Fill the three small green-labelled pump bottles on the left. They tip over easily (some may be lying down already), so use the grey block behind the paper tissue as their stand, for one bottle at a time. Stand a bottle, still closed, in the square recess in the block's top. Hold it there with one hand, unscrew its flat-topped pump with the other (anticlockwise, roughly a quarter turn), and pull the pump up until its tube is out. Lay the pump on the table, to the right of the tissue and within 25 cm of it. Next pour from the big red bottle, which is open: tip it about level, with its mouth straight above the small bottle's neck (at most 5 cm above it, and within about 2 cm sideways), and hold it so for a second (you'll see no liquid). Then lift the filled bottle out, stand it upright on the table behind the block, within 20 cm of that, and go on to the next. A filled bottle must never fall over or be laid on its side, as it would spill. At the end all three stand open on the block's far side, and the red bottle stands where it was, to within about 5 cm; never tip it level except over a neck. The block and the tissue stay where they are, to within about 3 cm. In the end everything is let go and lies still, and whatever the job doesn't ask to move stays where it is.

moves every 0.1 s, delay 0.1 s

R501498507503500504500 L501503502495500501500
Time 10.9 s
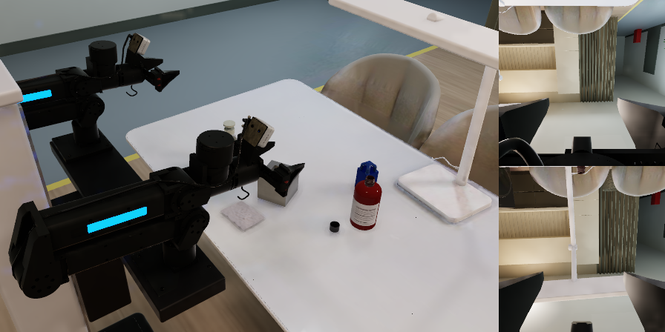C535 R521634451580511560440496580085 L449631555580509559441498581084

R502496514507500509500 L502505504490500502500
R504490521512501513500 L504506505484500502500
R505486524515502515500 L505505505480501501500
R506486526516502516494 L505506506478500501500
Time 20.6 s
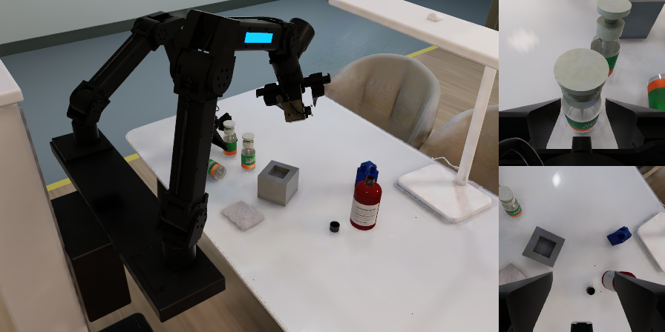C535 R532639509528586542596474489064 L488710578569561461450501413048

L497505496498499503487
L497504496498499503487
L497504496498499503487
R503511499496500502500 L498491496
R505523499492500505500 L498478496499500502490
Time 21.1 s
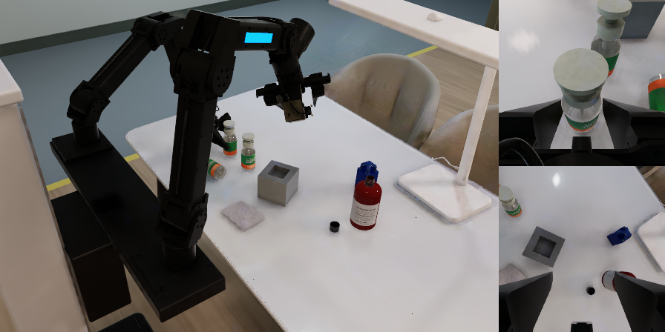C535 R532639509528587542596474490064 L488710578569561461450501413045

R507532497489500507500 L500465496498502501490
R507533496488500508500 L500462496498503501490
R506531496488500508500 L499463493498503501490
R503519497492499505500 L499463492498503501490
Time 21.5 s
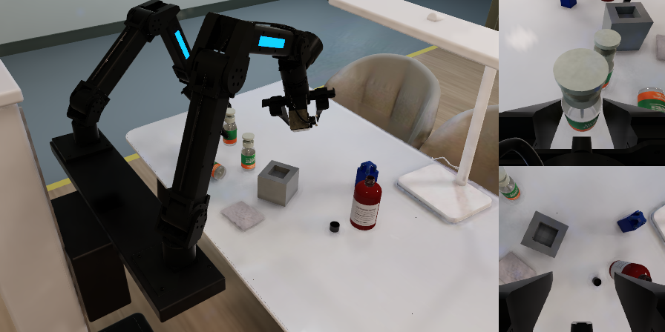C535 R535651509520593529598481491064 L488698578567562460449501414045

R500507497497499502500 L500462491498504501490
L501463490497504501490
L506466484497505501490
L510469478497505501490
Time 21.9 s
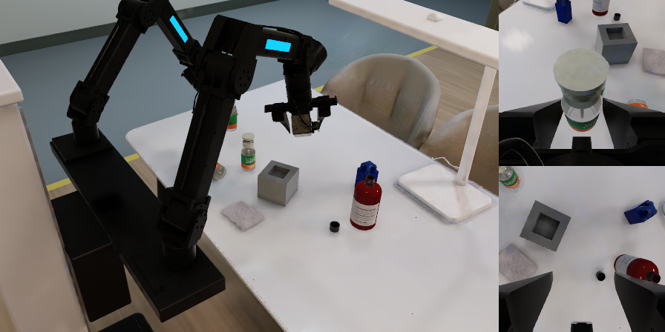C535 R535654508517595525598484492064 L489683577565563458445501417045

L512471476497505500490
L516480471498504500490
L518488468497503501490
L520493467497503501490
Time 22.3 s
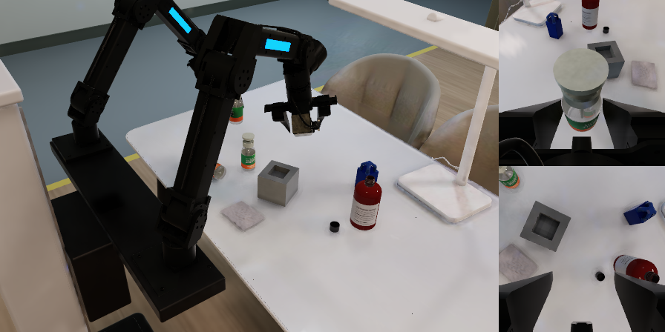C535 R535654508518595525598484493064 L494674568563562453439501421045

L521496467498503501490
L522498468499502501490
L522500469499502501490
L522500469499502501490
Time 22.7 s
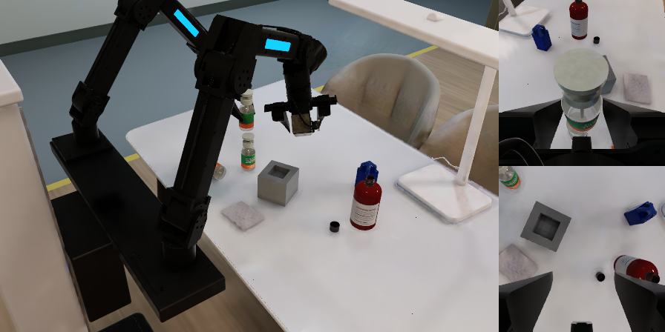C535 R535654508517595525598484493064 L503673555560562449435500424045

L522500469499502501490
L522499468499502501490
L522499468499502500490
L522499469499502500490
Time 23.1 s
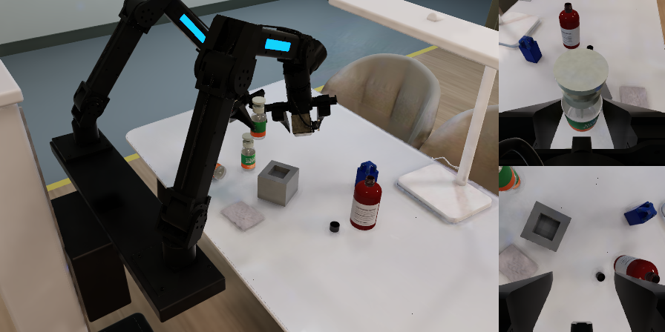C535 R535654508517595525598484493064 L511673543557562446431500427045

L523500470499502500490
L522506470499503501490
L521511470499503501490
L518512473499502501490
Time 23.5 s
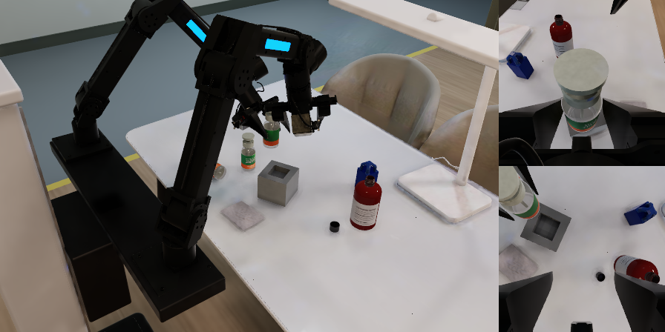C535 R535654508517595525598484493064 L519673531555562444428501431045

L511508484
L505512494
L503517499500500501490
L502520498
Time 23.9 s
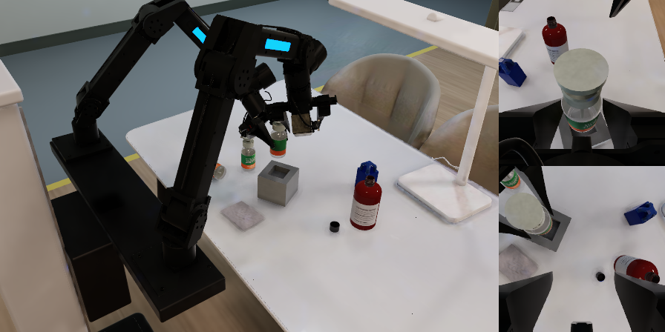C535 R535654508517595525598484493064 L523677525554562442426501432045

L501516497
L501512497
L501510498
L501510498
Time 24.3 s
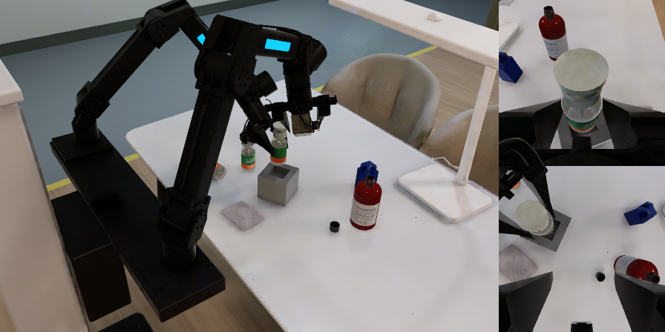C535 R535654508517595525598484493064 L524682525553562442426501433045

L500511497499501501490
L500510497
L500509497
L500505497
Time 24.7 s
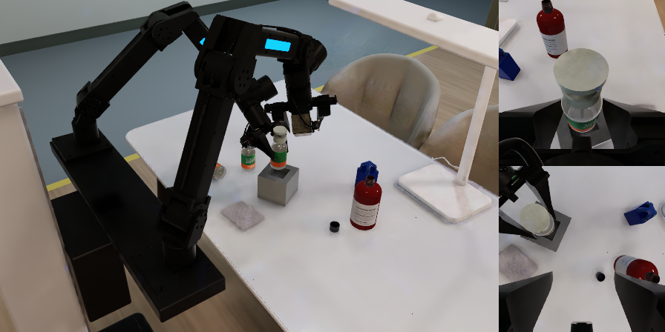C535 R535654508517595525598484493064 L524686525552562442426500433045

L501502498
L501501498
L500502498
L499502497
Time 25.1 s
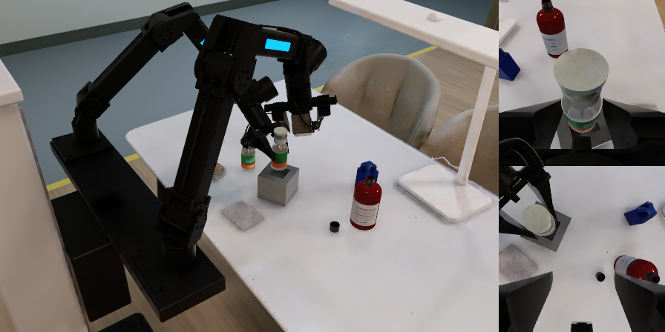C535 R535654508517595525598484493064 L524686525553562442426500433045

L499502498
L499502498
L499501497
L499501497
L499501498
L499502498
L499502498
L499501498
R494507508497500503500 L499509496
R488514516494500505500 L498518494
R481523522490500507500 L498522495
R478525521488501507500 L499520497
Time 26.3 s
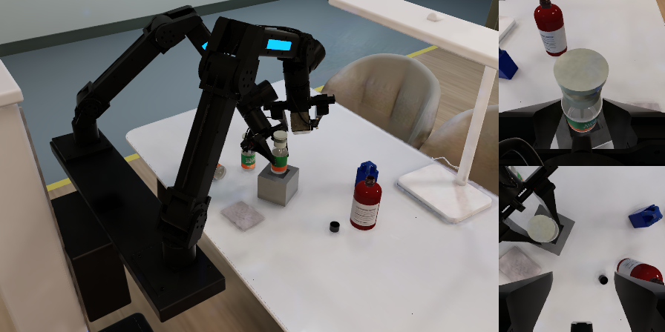C535 R533656513514597522599487495064 L524690524552562442425501434044

R481523517489502507500 L501516500
R488515508492502504500 L500511500
R490513505493502504500 L500505499
R491512507494501503500
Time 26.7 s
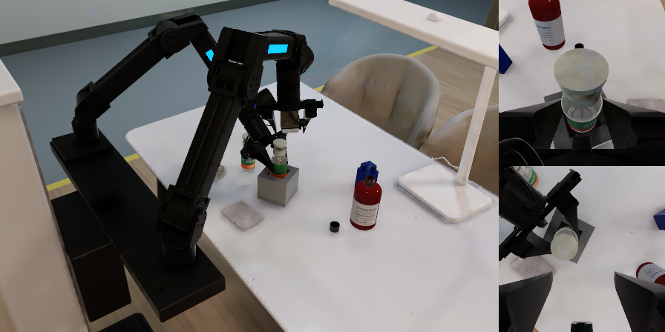C535 R527663520507599512600493495064 L524695524552562442425500434044

R490513507494501504500
R490512505494501503500 L499502499
R492510503495501503500 L499502499
R492509503495500503500
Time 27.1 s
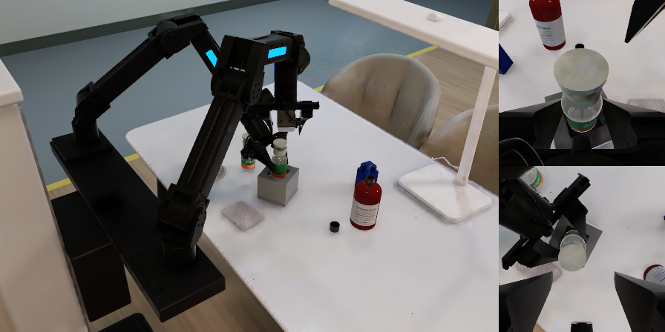C535 R525666523504600507600496495064 L524695524552562442425501434044

R493508502495500503500 L499501499
R493508501495501503500 L499502499
R493509501496501503500 L499501499
R493508501496501502500
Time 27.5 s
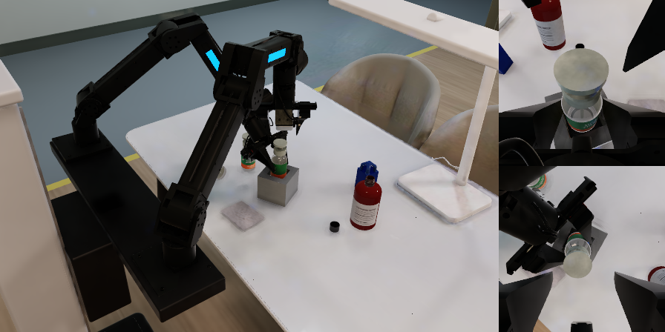C535 R523668525502600504600498495064 L524695524552562442425500433044

R494506500497501502500 L499501499
R496505498
R497504497
R498504497 L499501499
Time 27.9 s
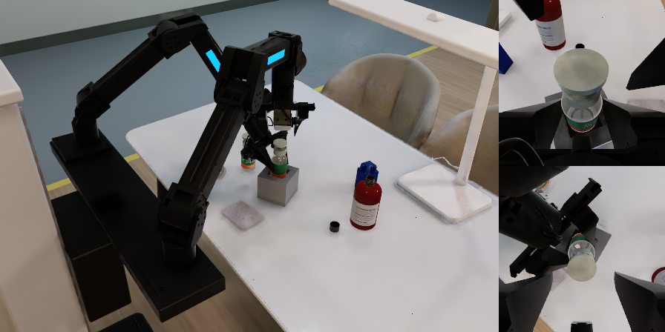C535 R522668526501600502600499495064 L524695524552562442425500433044

R498504497
R498504497
R498504497
R498504497
R498504497
R498504498
R499503499
hold
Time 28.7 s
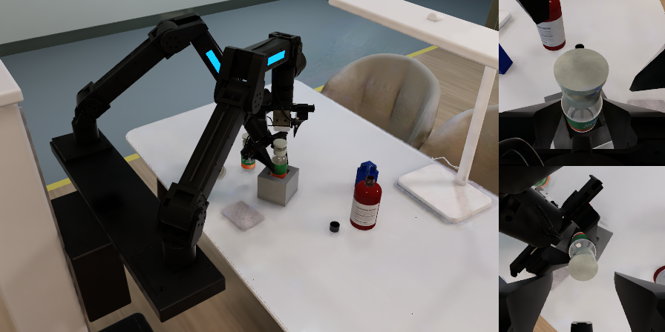C535 R522669526500600501600500494064 L524695524552562441425500433044

hold
hold
R500507500
R500514500 L500500499
R501524501 L500500499
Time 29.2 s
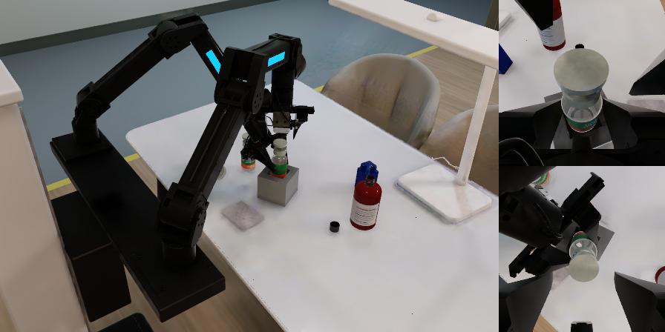C535 R522671525500600500600500494064 L524695524552562441425500433044

R502530503
R502520504502499499460
R502507504502499499460
R501499503501499499472
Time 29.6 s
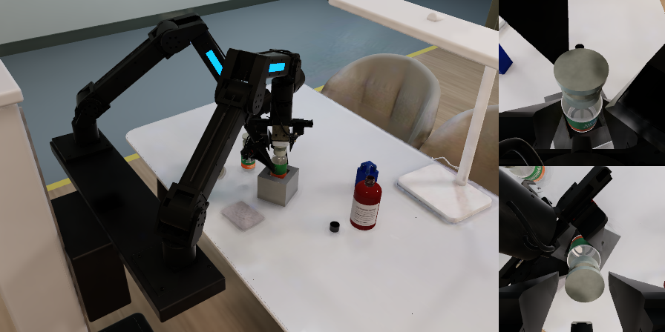C535 R522680525500600500600500494043 L524695524552562441425500433045

R500499502501500500487
R500499502501500500487
R500499502501500500487
R500499502501482500490
R499498502501465499490
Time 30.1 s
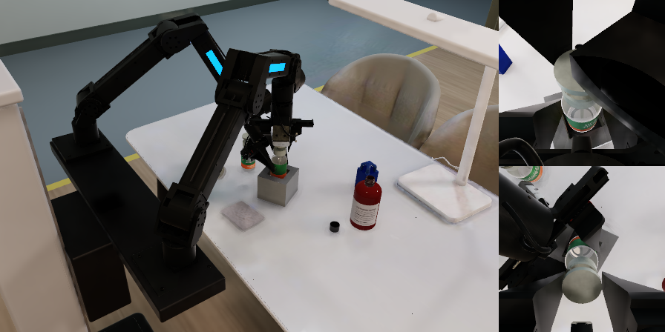C535 R522680525500600500600500496035 L524695524552562441426499433045

R499499502501446499490
R499499502500436499490
R499498502500432499490
R499498502500432499490
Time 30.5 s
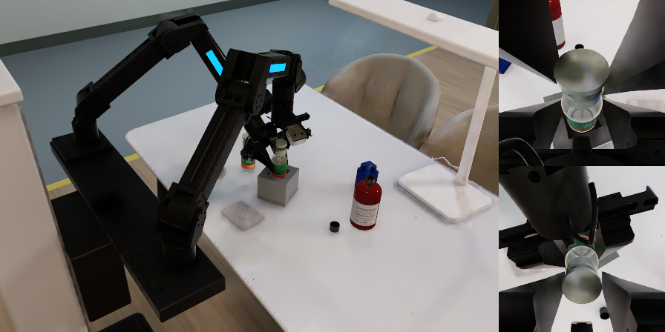C535 R523680525500600500584500554035 L524695524552562441426499433044

R499498502501434499490
R499499502501436499490
R499499502501451499490
R499498502501464499490
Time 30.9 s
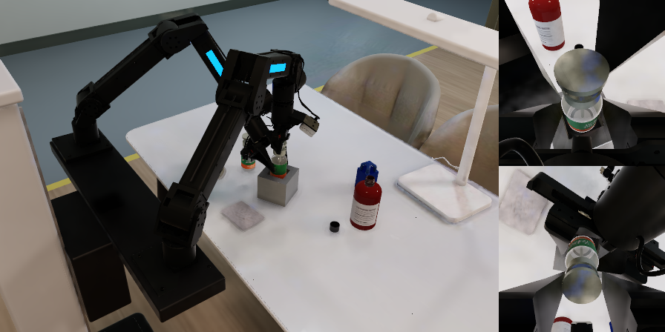C535 R523680526499600500523500597035 L524695524552562441425500433044

R499490502500481500490
R499482502500491500490
R499471501501497500490
R499465501
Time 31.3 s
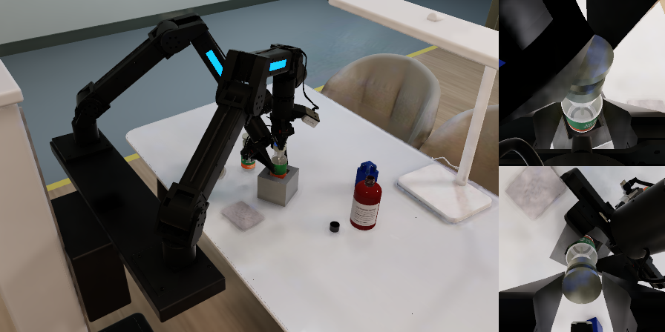C535 R522676526498600500501500600035 L524695524552562441425500433044

R499460499503499498490
R498459497504499497490
R499470498504499497490
R499470497506499496490
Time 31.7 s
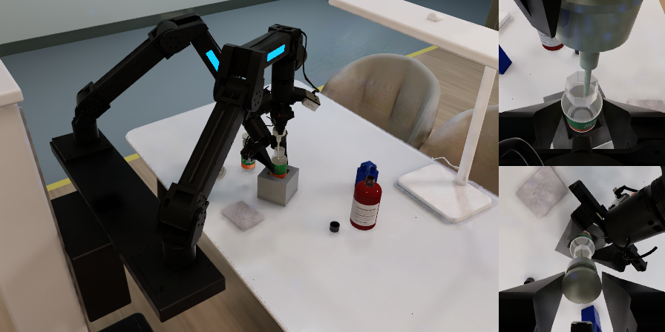C535 R522663525499600503500497600035 L524695524552562441425500433044

R498467494509499495490
R500470498509499494490
R504483493508495494490
R507498486507490494490
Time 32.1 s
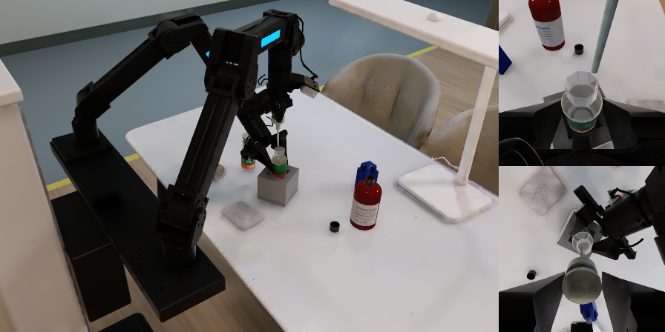C535 R520653522502599510499490599035 L524695524552562441425500434044

R510502477509485492490
R515501475513482489490
R515504477515480488490
R514508479515480488490
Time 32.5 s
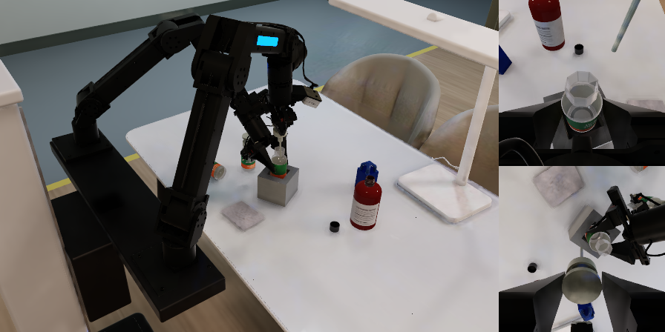C535 R522656509506598518481483597035 L524695524552562441425500434044

R513512482514479487490 L500499501500500500515
R513515483514479486490 L500500501500500500515
R514516485514479486490 L500499500500500500511
R513517486514480485490
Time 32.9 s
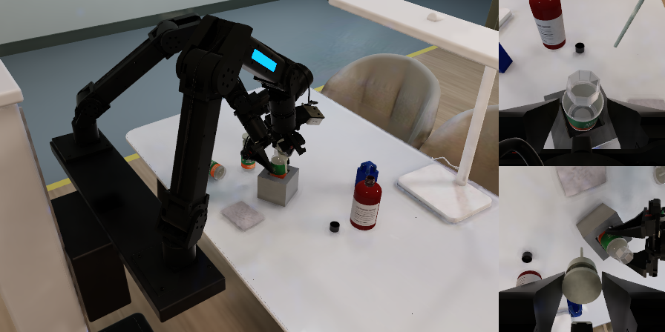C535 R524665498510594533457474587035 L524695524552563442426500433057

R511506496510487489490
R511506496511487488490 L500498499
R511511492513484487490
R512518484513482485490
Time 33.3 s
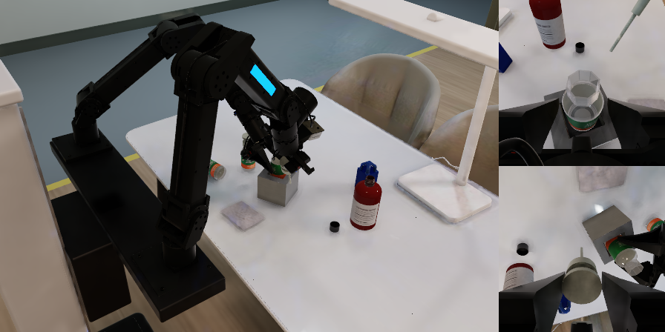C535 R526672491512589544440471575035 L524695524552563442426500433058

R513515485514481483490
R512514487515481482490
R512515487515481482490
R512515487516481482490
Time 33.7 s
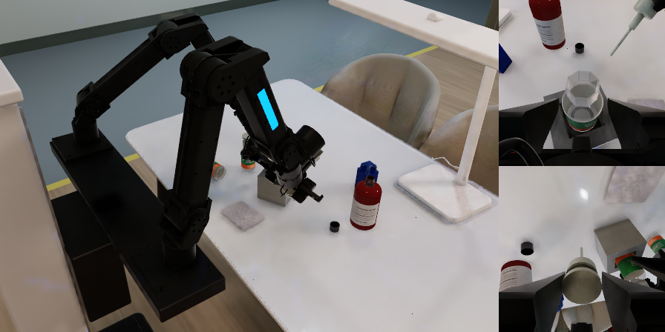C535 R527683481514580558423472557035 L524695524552562442426500433058

R512514486516481482490
R511513485516481482490
R509513485516481482490
R508514484516481482490
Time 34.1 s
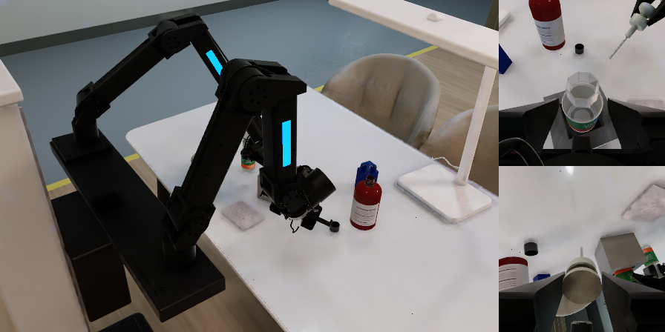C535 R530692473512568573410476537035 L524695524552562442426500433058

R507514484516481482490
R507514483516482482490
R504514484516483483490
R501507491511487487490
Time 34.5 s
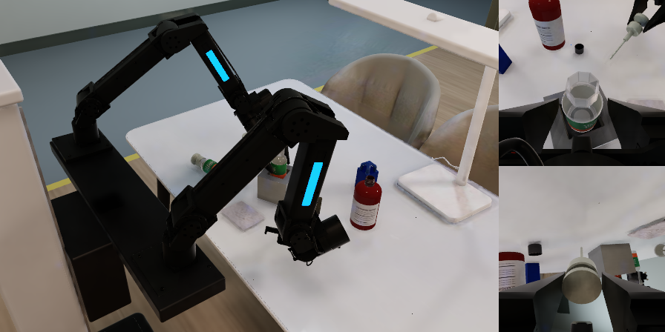C535 R533701465506553585402487515035 L524695524552562442425500433058

R498507497507491491490
R499510499506494494490
R498512498505496496490
R500508499504496496490
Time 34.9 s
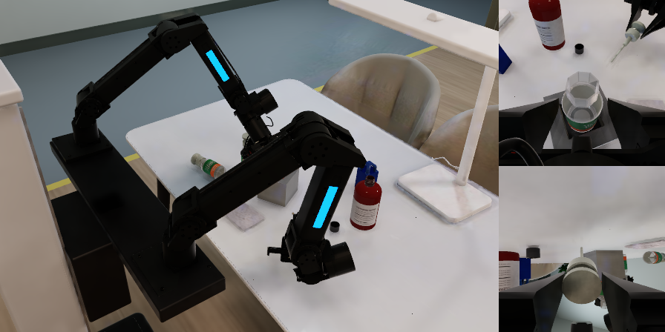C535 R533707462502546589400494506035 L524695524552562442425500433058

R500505500504496496490
R499505499503498496490
R499507498501499497490
R500508498500499497490
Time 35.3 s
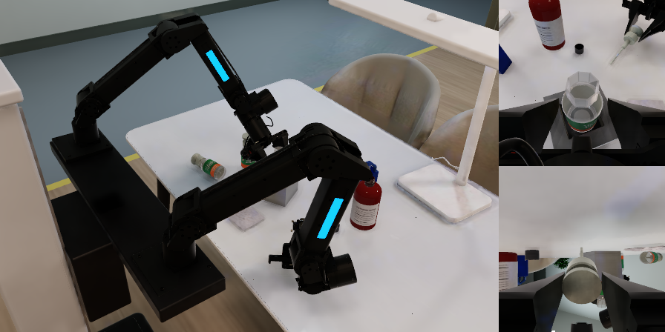C535 R533709462501541591400496503035 L524695524552562441425500433058

R499510497
R500511497498499498490
R500510497497499498490
R499507497496500498517
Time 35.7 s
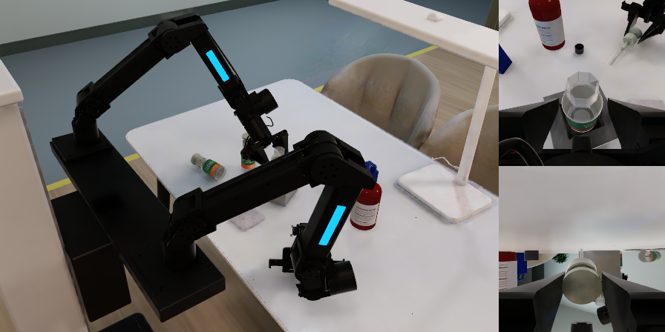C535 R534711462500537593400497501035 L524695524552562441426500433058

R499506498496500499517
R500502500498500498513
hold
R501497501
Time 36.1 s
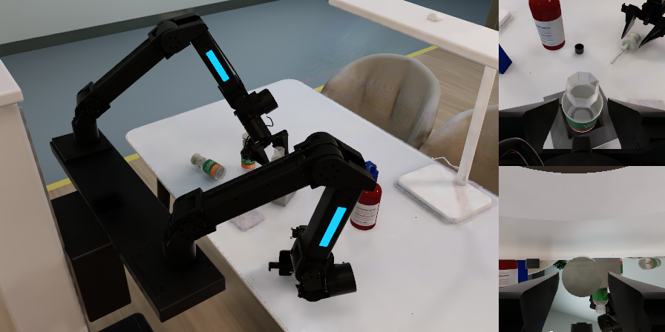C535 R533713461501542591400498502050 L524695524552562442426500433058

R500497501
R501497501
R501497501
R501497501
R501497501
R501497501
R501497501
R501497501
R501497501
R501498500
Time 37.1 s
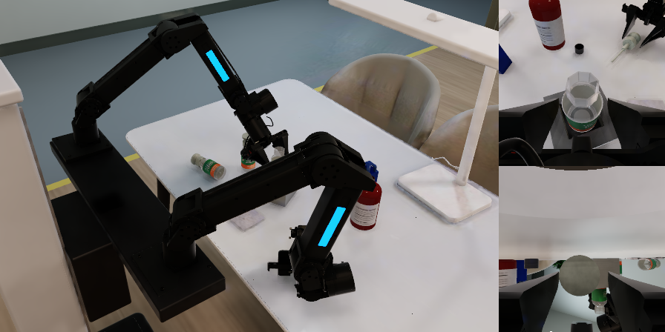C535 R533713461501542591400498502050 L524695524552562442426500433058

hold
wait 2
R501486502
R503473503500501500500
R513474510496508502507
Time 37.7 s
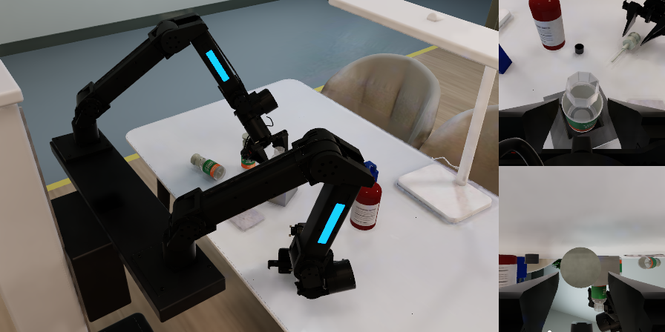C535 R533710461501542591400500501050 L524695524552562442426500433058

R521482516493515503507
R528489519491519503513
R532491519491521503510
R532492519492522503516
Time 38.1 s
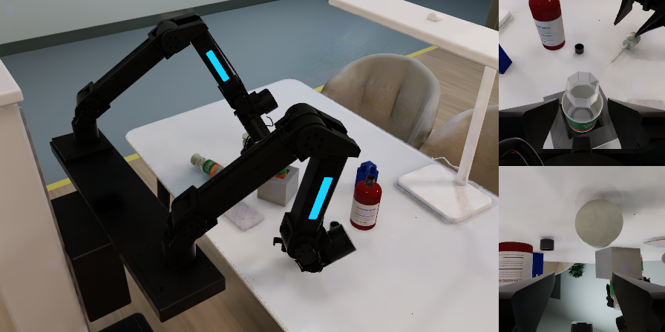C535 R540703467514550586401499516061 L524695524552562442426500433058

R532492519493522503512
R533491518496522501516
R534490519498523500511
R534490519501523498506
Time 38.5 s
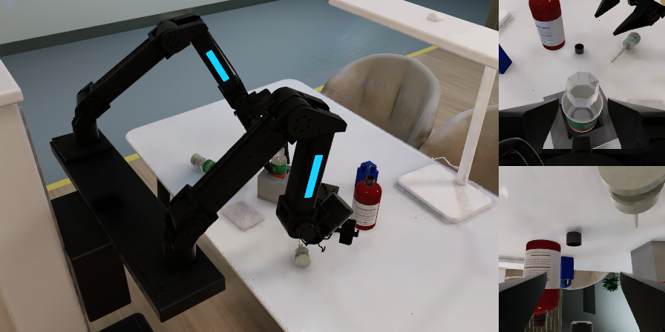C535 R550700475532557576408498540079 L524695524552562442426500433058

R534488520503523497500
R523492511503516497500
R519494508504514498500
R519495509504513497500
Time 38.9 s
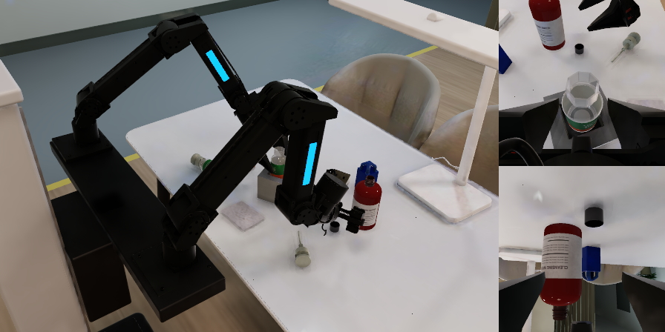C535 R559697482549555568419500559081 L524695524552562442426500433058

R521493511504514496500
R513495507503509497500
R512496503503508498500
R512497504503508498500
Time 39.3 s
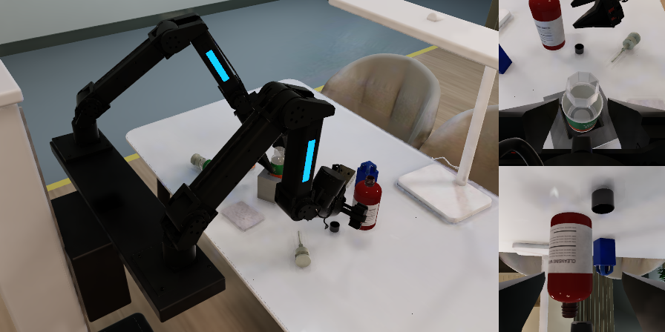C535 R564696486559551563427500568081 L524695524552562442426500433058

R512496505502508498500
R510496505502507498500
R509497503502506498500
R509499502502506498500
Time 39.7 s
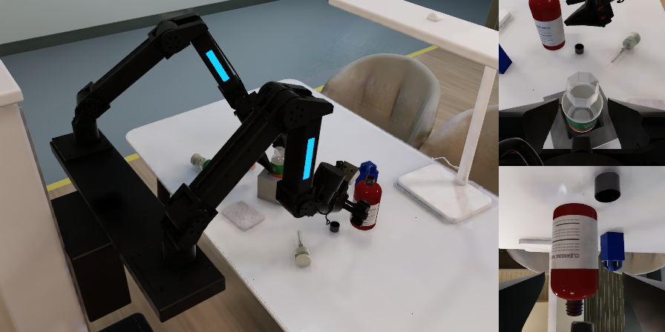C535 R568694488564548560432500573081 L524695524552562442426500433058

R509498503502506498500
R508497503502506498500
R506497501502504499500
R504499499501503499500
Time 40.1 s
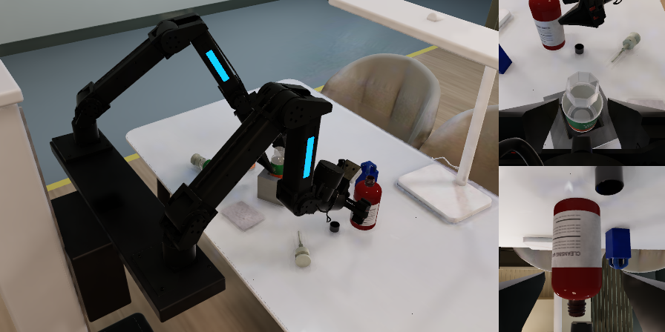C535 R569694489567547557435499576081 L524695524552562442426500433058

R503500499
R503499498
R503499499
R503499499
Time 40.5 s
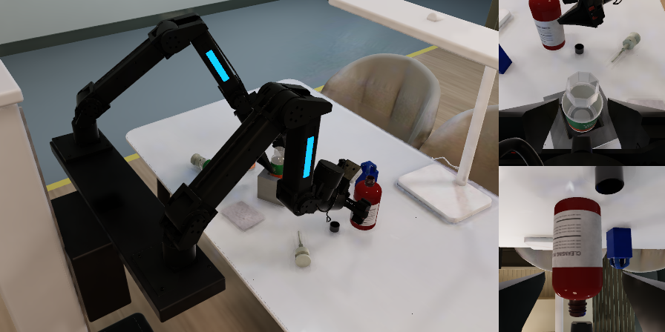C535 R570694489568547557436499577081 L524695524552562442426500433058

R503499499
R503499499
R503499499
R502499499
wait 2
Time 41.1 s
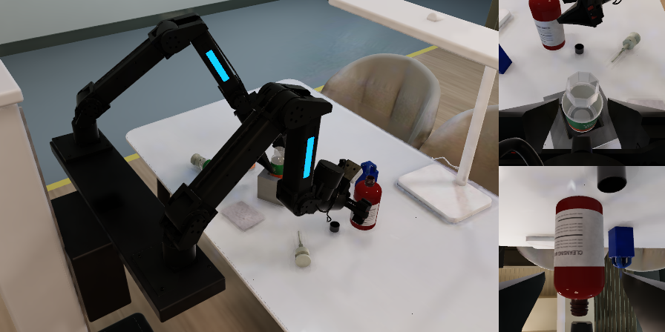C535 R570694489569546556437499578081 L524695524552562442426500433058

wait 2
R509506507
R518512515
R524517520
R524519520
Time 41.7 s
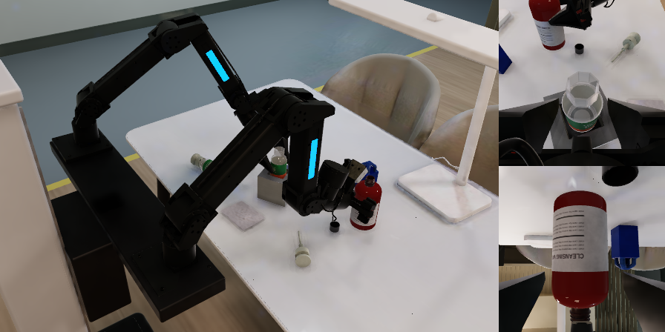C535 R575696493569545556437499578081 L524695524552562442426500433058

R523519520
R513513511499500501468
R503507504499500501468
R500503500499500501480
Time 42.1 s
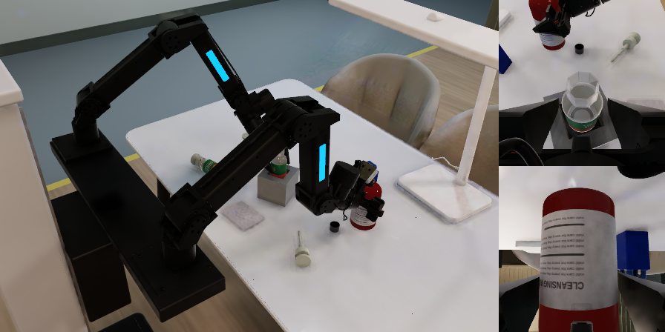C535 R583701498570545556438500578067 L524695524552562442426500433058

R499503501500499501487
R499503501500499501488
R498503501500499501488
R498488500
R498474500
R483463502495496501490
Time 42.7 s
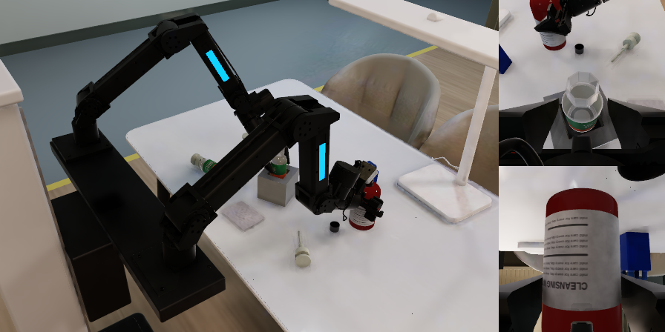C535 R582701497569548555438500578063 L524695524552562442426500433058

R472452506493494498490
R466458510492492496490
R466472509492492496490
R467483504490494497490
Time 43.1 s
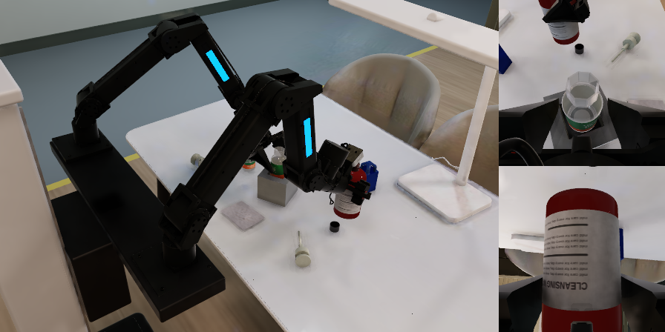C535 R569690498563556554432505573063 L524695524552562442426500433058

R482486502494497497490
R483482505495496496490
R478479505494495496490
R470479505492494496490
